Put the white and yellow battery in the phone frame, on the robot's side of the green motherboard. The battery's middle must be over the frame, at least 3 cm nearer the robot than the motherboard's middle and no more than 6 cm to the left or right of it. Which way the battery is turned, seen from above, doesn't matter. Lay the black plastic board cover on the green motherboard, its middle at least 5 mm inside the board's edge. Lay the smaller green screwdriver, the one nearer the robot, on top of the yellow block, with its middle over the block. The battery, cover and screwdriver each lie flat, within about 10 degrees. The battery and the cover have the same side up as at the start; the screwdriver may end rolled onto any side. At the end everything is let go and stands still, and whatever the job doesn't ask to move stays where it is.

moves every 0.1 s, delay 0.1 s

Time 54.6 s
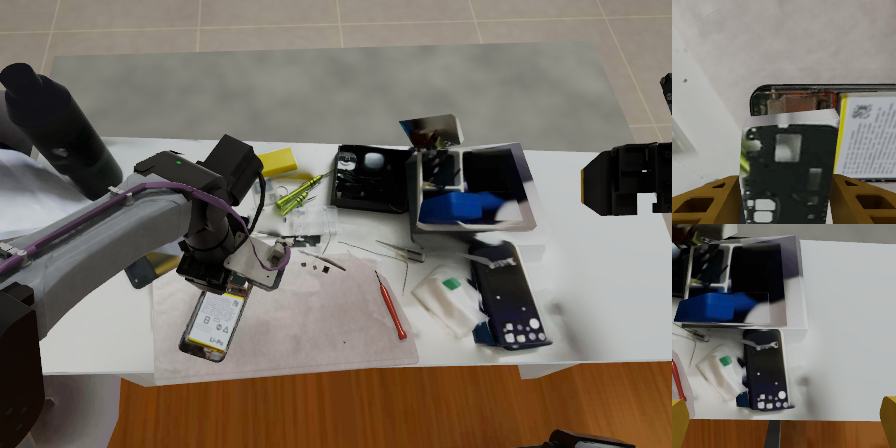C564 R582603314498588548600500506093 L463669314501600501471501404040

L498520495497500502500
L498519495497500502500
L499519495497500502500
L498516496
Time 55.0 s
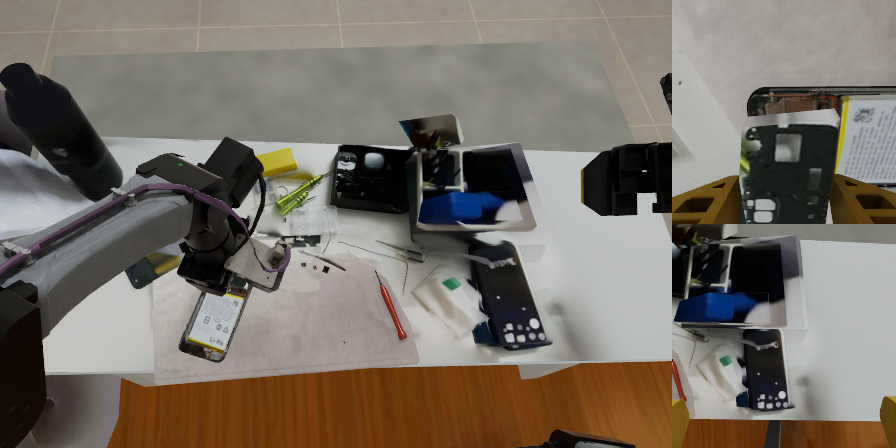C564 R582603314498588548600500506093 L463671313501600500471500404040

L499509498
L500502501
hold
hold
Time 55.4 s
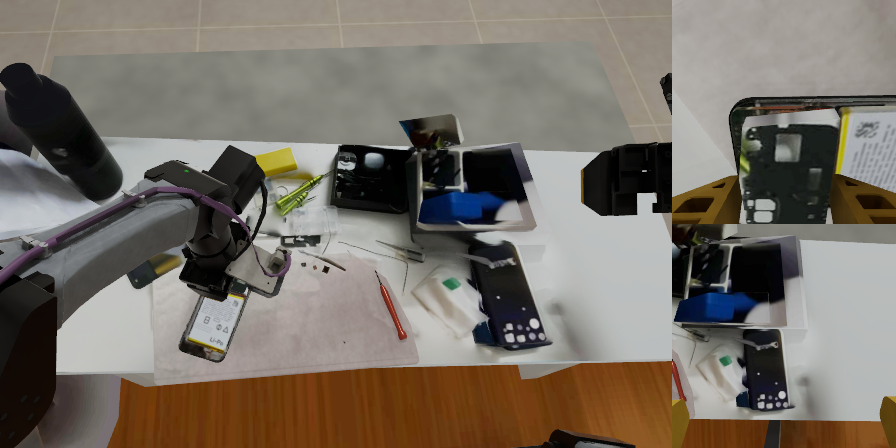C564 R582603314498588548600500506093 L463674313500600498471498404040

hold
hold
L500499500500500500514
L500499500500500500514
L500499500500500500510
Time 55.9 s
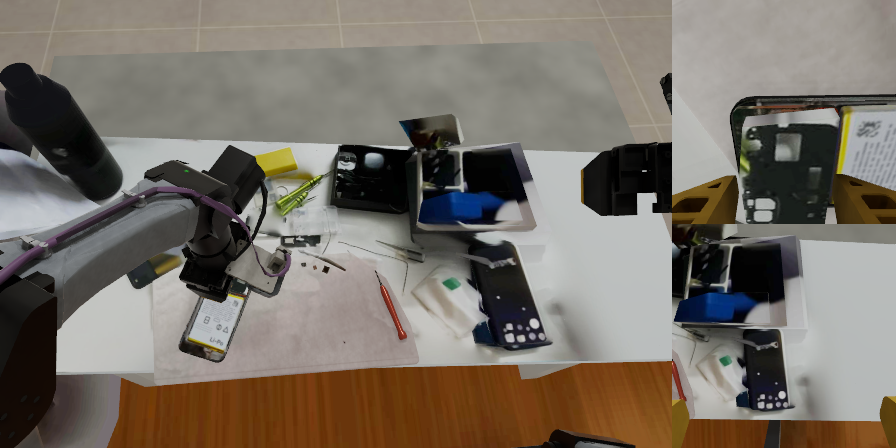C564 R582603314498588548600500506093 L462674313499600498471498404049

L500499500
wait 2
L500496500
L500493500
L501485501500499499500
L502478503500497499500
L508472509501493497500
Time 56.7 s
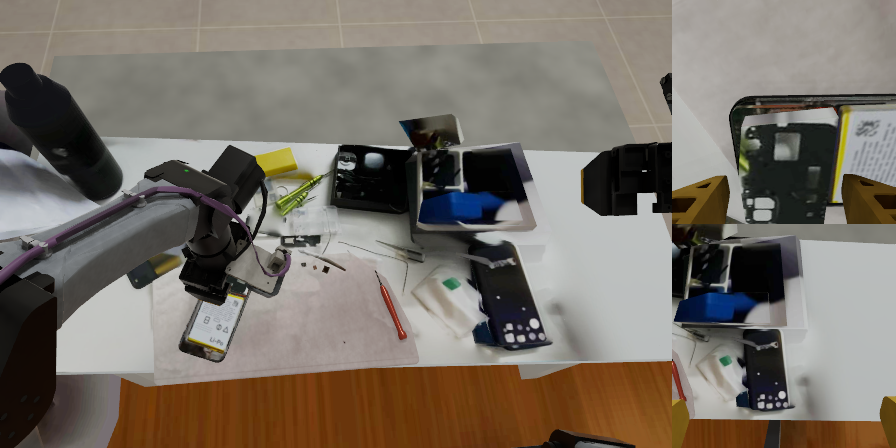C564 R582603314498588548600500506093 L463674313499600498471498404054

L513470513502489495500
L518477517501483492495
L522486519500478490495
L526494521499475488492
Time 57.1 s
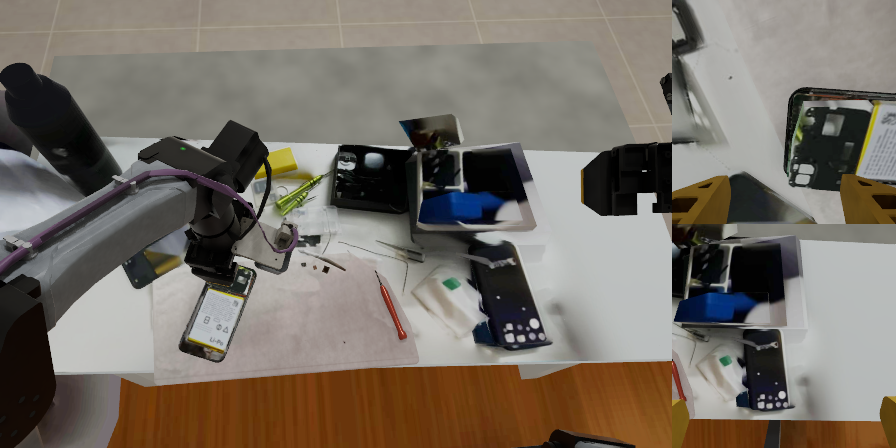C564 R582603314498588548600500506093 L466666319503600504480504402051

L528500523498473487492
L530499526499472486492
L533497530501472485492
L534495533503472484492
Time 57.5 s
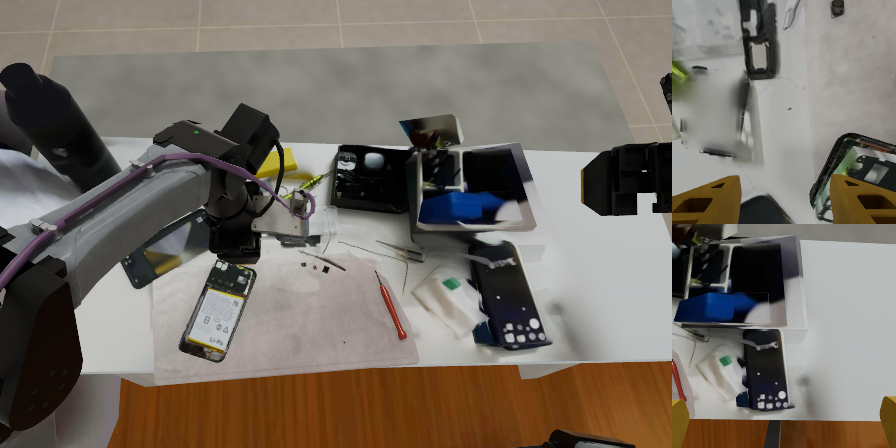C564 R582603314498588548600500506093 L473667326511599505505504400040

L535494535504472484492
L536495537504471484492
L536495537504471484492
L537494537505472483492
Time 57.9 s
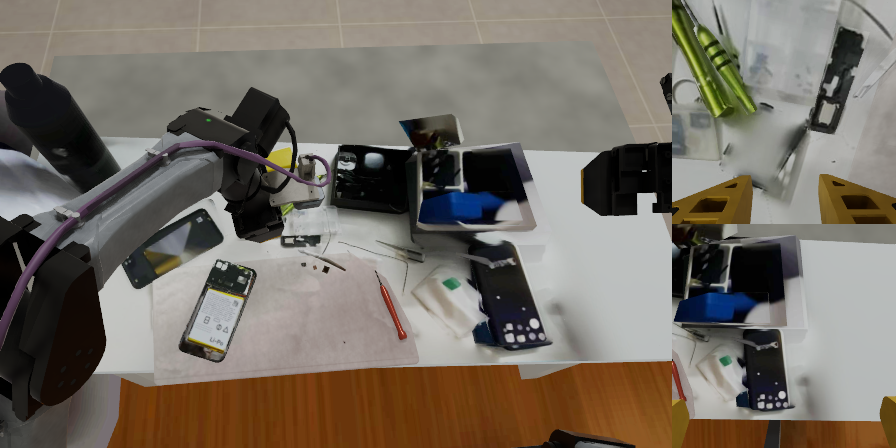C564 R582603314498588548600500506093 L479667335518598511533505406028

L536494533505475484492
L532493528504480486492
L529492525504483487492
L526492522504486488494
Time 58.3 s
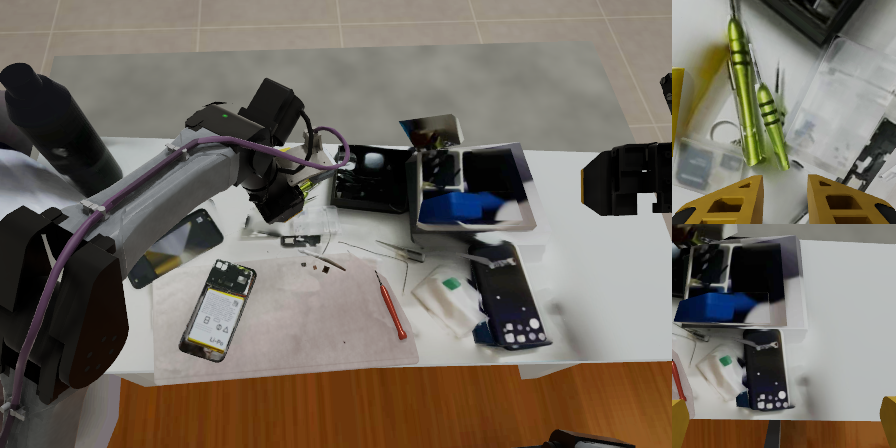C564 R582603314498588548600500506093 L486668343523595519554504416017

L524492520504488489500
L523493519504490490500
L521493517504492491500
L520493516504493492500
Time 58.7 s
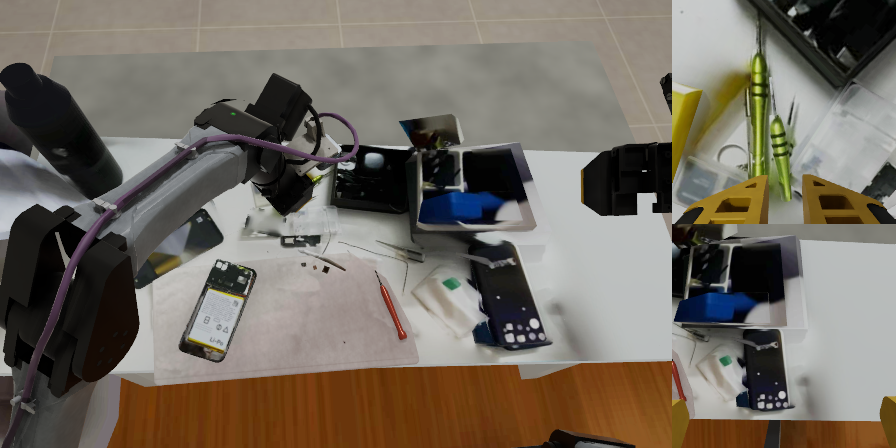C564 R582603314498588548600500506093 L489668347525594523564502423013

L519493516504493492500
L519492517505493492500
L519493516505494493500
L516493514505495494500
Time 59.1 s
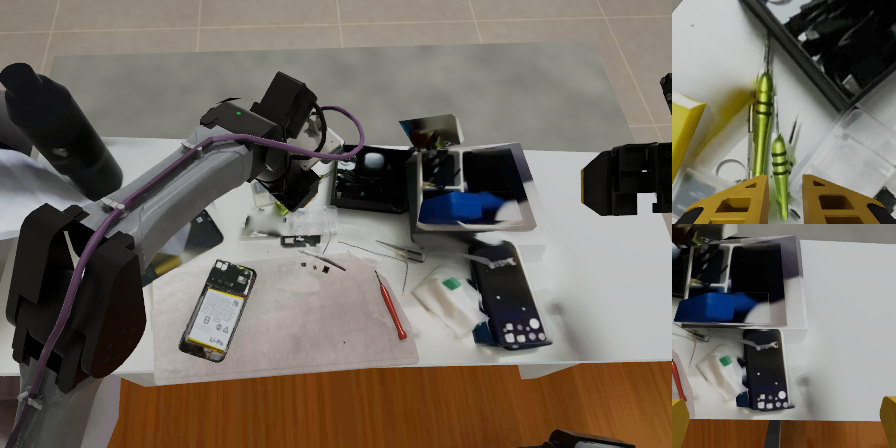C564 R582603314498588548600500506093 L491668348526593525568500427013

L515492513505497495500
L512493511505498495500
L511493511505499496500
L511493511504499496500
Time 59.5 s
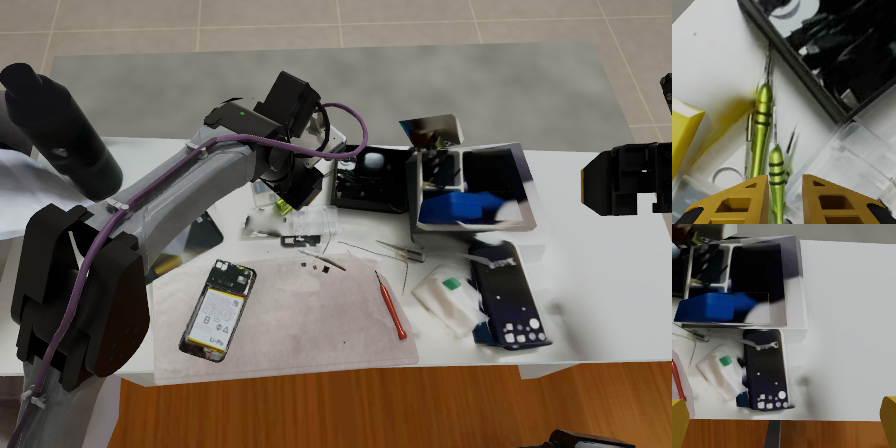C564 R582603314498588548600500506093 L492668349527593526571499429013

L510493510504500496500
L509494509504500497500
L507496505503500498500
L505497503
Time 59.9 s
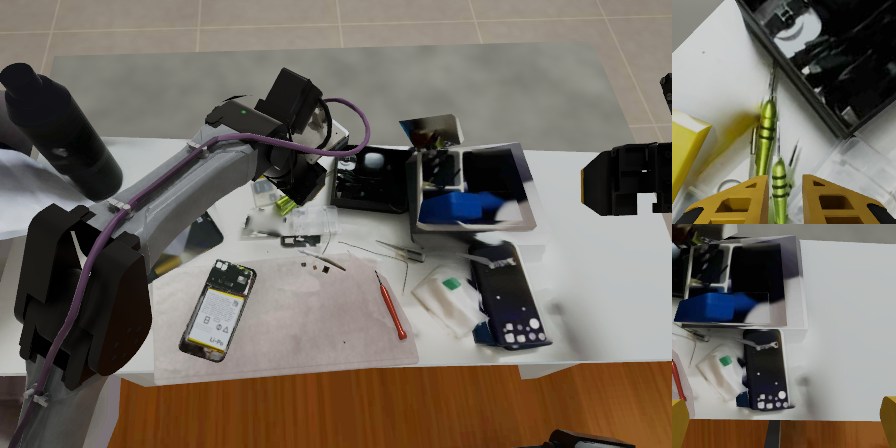C564 R582603314498588548600500506093 L494667351529591529571500430013

L503498502
hold
hold
L499502500
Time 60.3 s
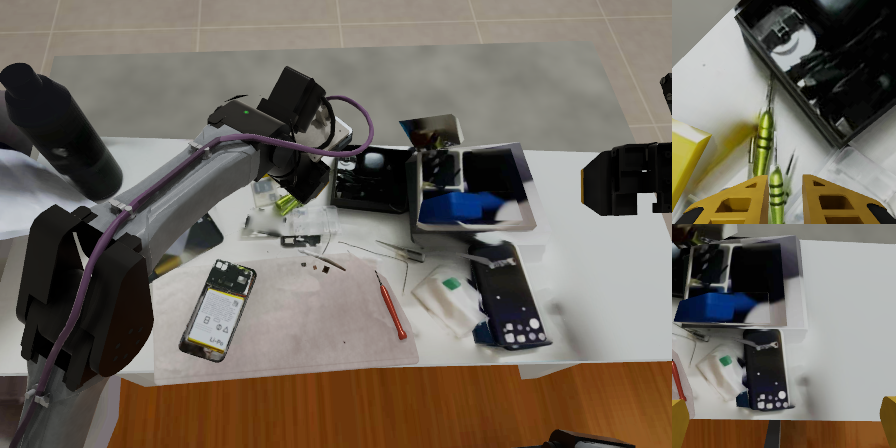C564 R582603314498588548600500506093 L495666352530591530571500430013

L499501500
hold
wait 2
L500502500500500500495
L502504501500500500495
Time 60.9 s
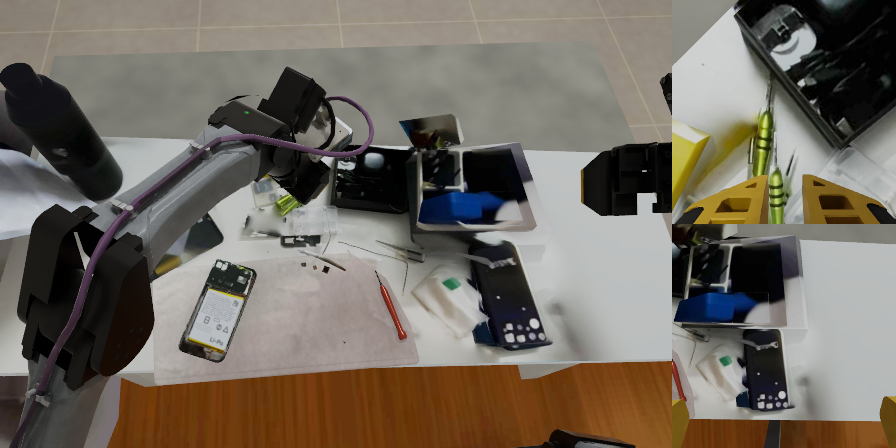C564 R582603314498588548600500506093 L495666352530591530571500430011

L504509503500499500495
L507514504500499500495
L507517504
L507517503
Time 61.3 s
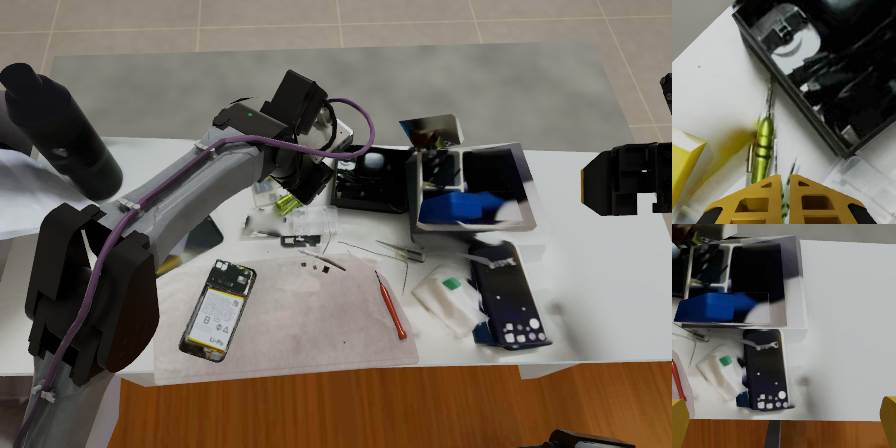C564 R582603314498588548600500506093 L496669353530591530572499430000

L506514503
L505508503
L504507502501499500506
L503507501
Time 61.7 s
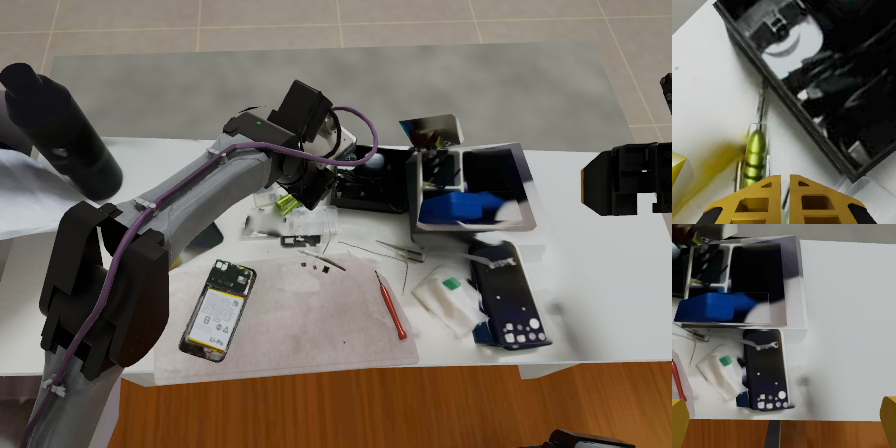C564 R582603314498588548600500506093 L497673353530591529572499430000

L502509501
L501509500
L500510499
L500511498
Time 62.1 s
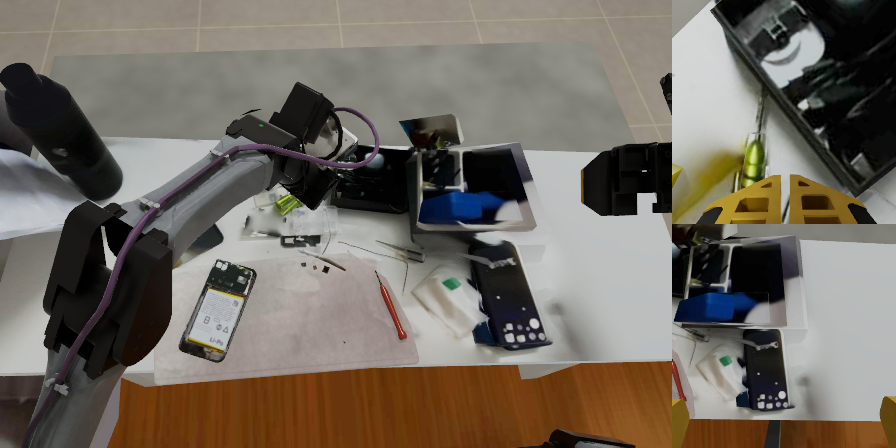C564 R582603314498588548600500506093 L498675354531590530572499431000

L499511497
L498511496
L498511495
L498510495
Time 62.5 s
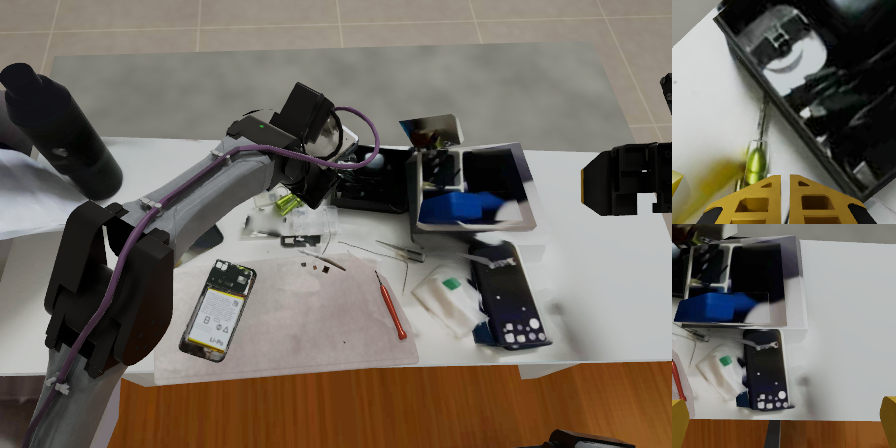C564 R582603314498588548600500506093 L499675355531590531572499431000

L498510495
L498507496
L498504498
hold
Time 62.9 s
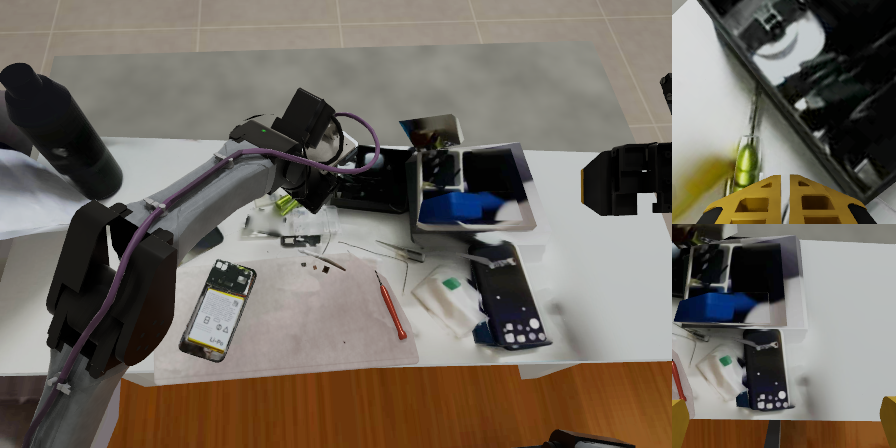C564 R582603314498588548600500506093 L499677354530590530572499431000

hold
L498501499
L496501498
L493500496
L489500493
L486500491
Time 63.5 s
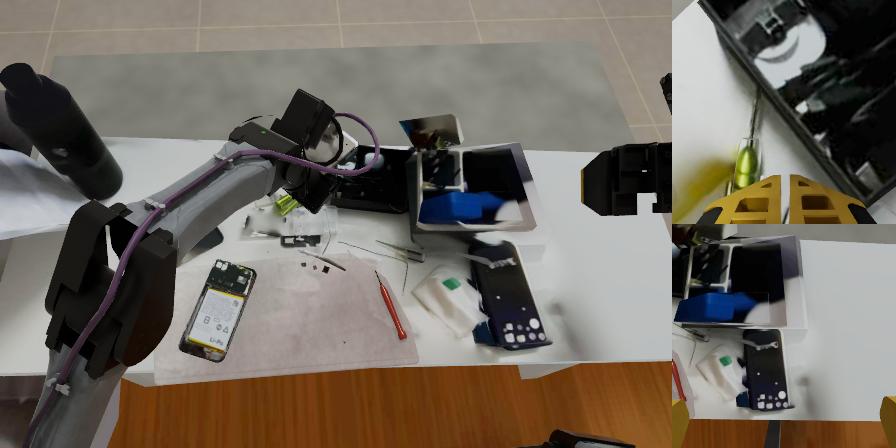C564 R582603314498588548600500506093 L499677354531590532572499431000

L484500489
L484499487497501502500
L484500487496501502500
L482500485495501503500
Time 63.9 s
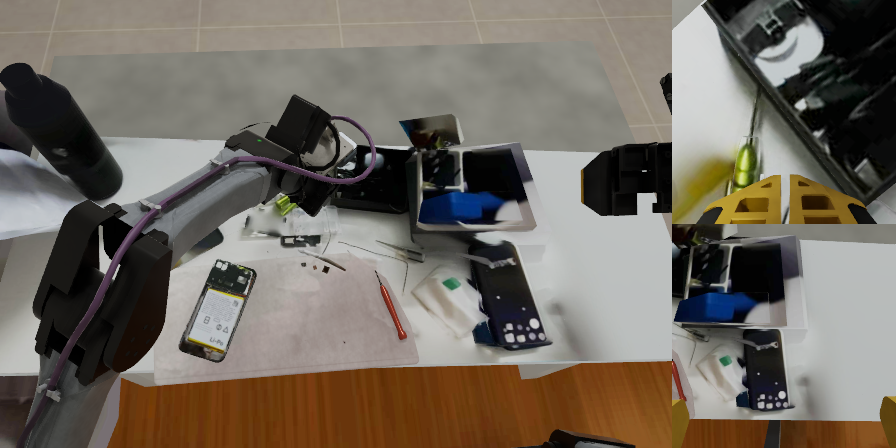C564 R582603314498588548600500506093 L499677354533588535572500431000

L480500485494501504500
L479499485494501504500
L479499485494501504500
L479500485494501504500
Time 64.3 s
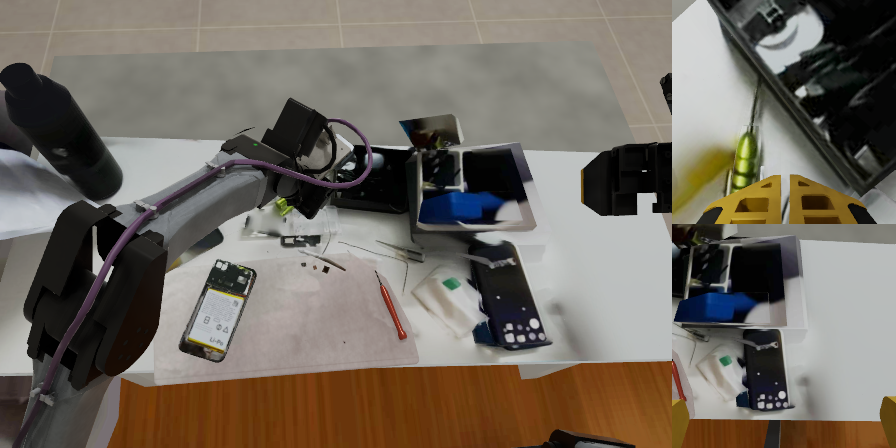C564 R582603314498588548600500506093 L497677353533587535572500431000

L481499486494501504500
L483499488494501504500
L484499488494501504500
L484499489494501504500
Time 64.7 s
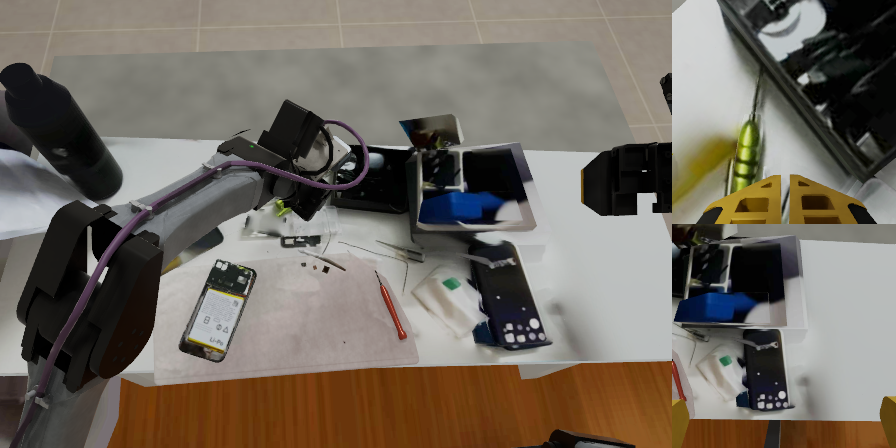C564 R582603314498588548600500506093 L497677352533587535572500431000

L484499489494501504500
L485499489495501504500
L488500490495501504500
L493499492497500503500
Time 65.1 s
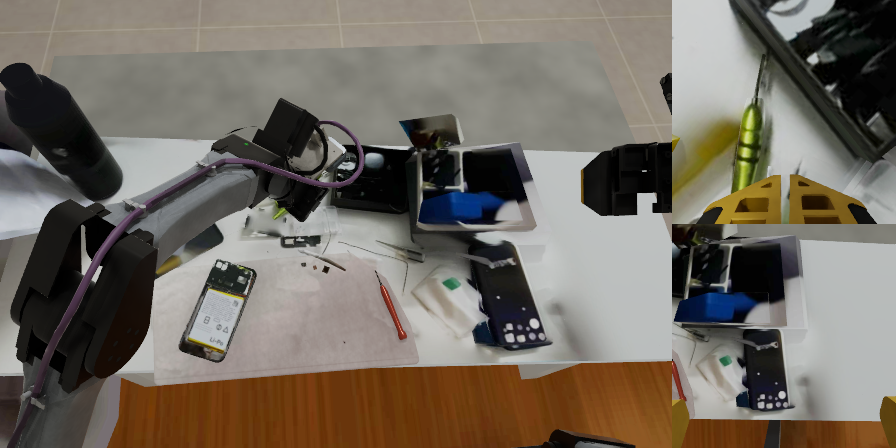C564 R582603314498588548600500506093 L494677351532589533572500431000

L498499495
L501499497
L502499498
L502499499
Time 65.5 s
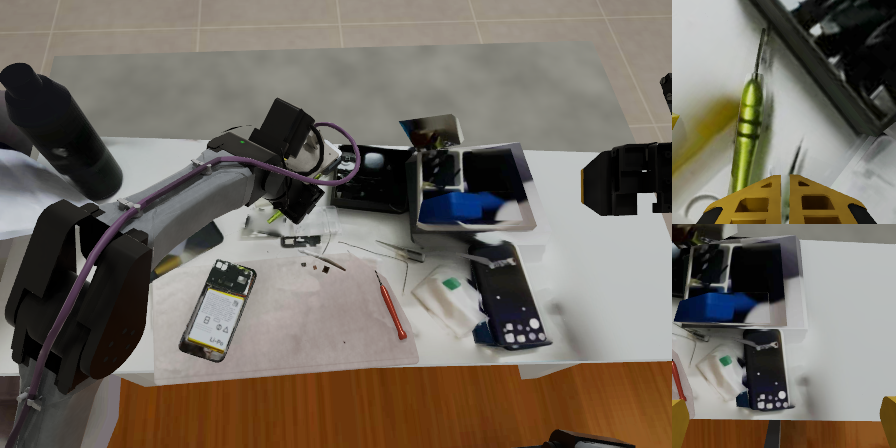C564 R582603314498588548600500506093 L492677349530590530572499430000

L502499500
L502499501
L502499502
L502499502
L501499502
L501499502
L500499502
L500496502
L500493502
L500484501501500499514
L500476501501500499506
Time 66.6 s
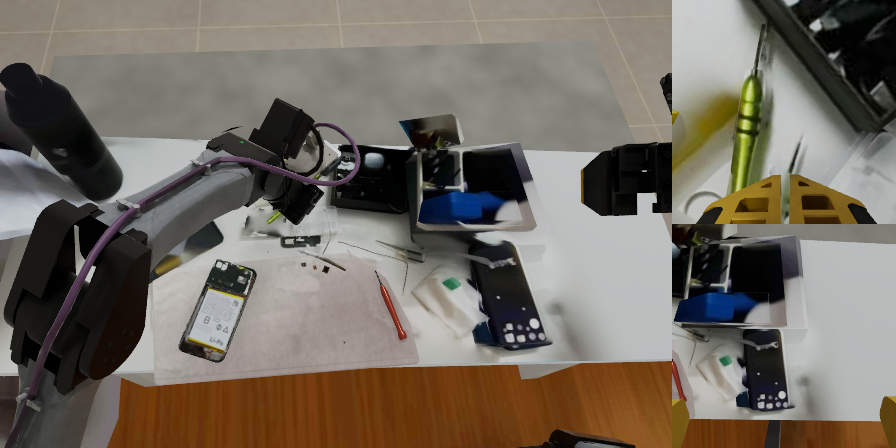C564 R582603314498588548600500506093 L492677349530591530572499431002

L496468498501501499505
L495460497502502498500
L491460496504503496511
L489463496506504495508
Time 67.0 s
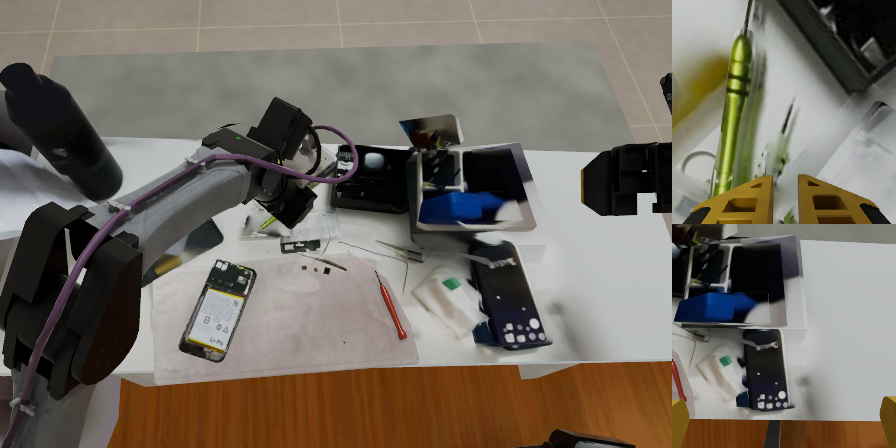C564 R582603314498588548600500506093 L489674345526593525572498431010

L487472497506504495500
L491479500506504495500
L497483503506505494500
L502483505507505493500
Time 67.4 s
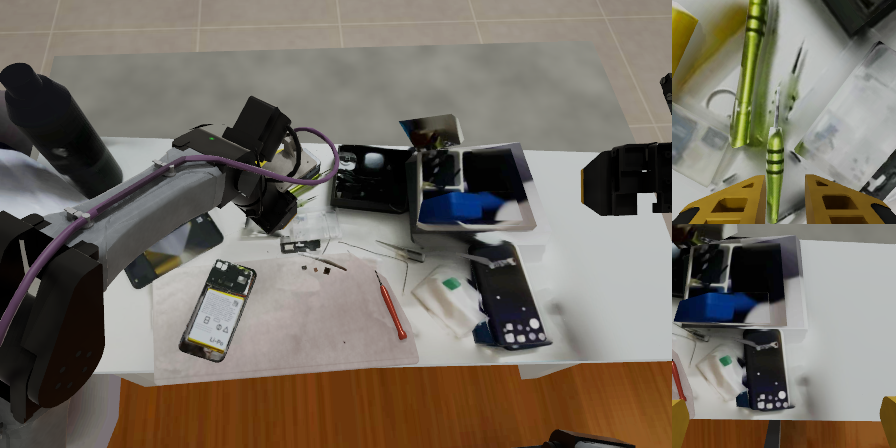C564 R582603314498588548600500506093 L481671340524594523571499430016

L505480509508505492500
L506478511509505491500
L509476514510504491500
L509477514510504491500
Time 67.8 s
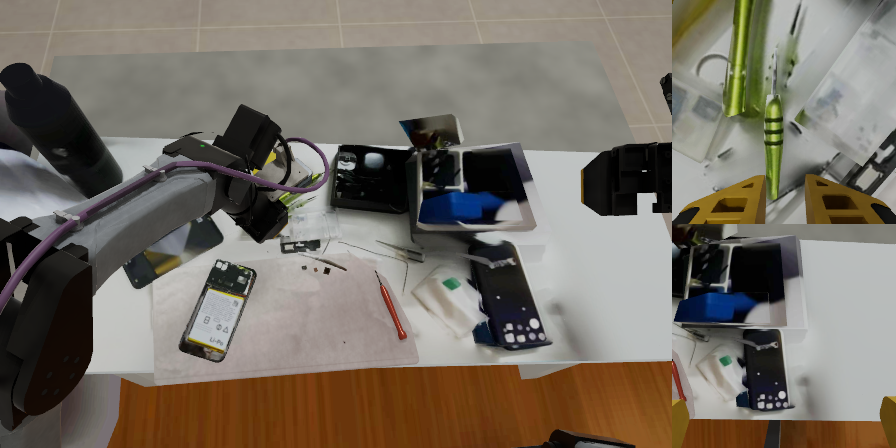C564 R582603314498588548600500506093 L478672336524595521570498429016

L509478513510504491500
L509479513509504491500
L510478515509504491500
L512477517509503491500
